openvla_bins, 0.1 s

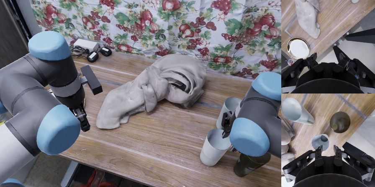R 300 160 714, 0 62 78, 32 74 -59, 42. L -188 77 672, 2 62 78, 50 67 -55, 85. Camera 873, 0 -65 -76

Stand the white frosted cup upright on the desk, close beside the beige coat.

128 128 129 128 129 128 125 128 128 128 128 128 128 255
